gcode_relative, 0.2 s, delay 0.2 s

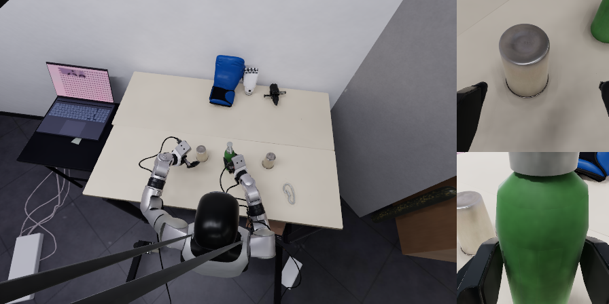R 387 2 106, 81 55 -20, 56 -83 -2, 48. L 375 172 98, 54 -58 -61, -73 -69 1, 82. Camera -96 -24 1053, 47 3 -88, 11 -99 2

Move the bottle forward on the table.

T1 G91 G1 X0.9 Y0.7 Z-2.3 A0.2 B-0.2 C-0.2 S5.3
T2 G91 G1 X2.3 Y0.0 Z-0.3 A0.2 B0.5 C0.1 S81.8
